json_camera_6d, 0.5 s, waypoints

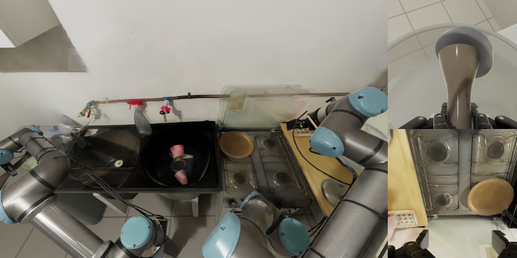R 459 -4 694, 7 21 98, -100 -1 7, 87. L -1088 261 949, -25 73 63, -86 -47 20, 32. Camera 970, -2 -66 -75
{"right": {"position": [0.459, -0.004, 0.694], "rotation": [-0.023, 0.978, -0.209, -0.998, -0.009, 0.069], "gripper": 0.087}, "left": {"position": [-1.088, 0.261, 0.949], "rotation": [-0.443, 0.495, -0.748, -0.860, -0.470, 0.198], "gripper": 0.032}}

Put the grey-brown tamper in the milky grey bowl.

{"right": {"position": [0.459, -0.004, 0.694], "rotation": [-0.023, 0.978, -0.209, -0.998, -0.009, 0.069], "gripper": 0.087}, "left": {"position": [-1.087, 0.283, 0.977], "rotation": [-0.448, 0.472, -0.759, -0.855, -0.475, 0.210], "gripper": 0.000}}
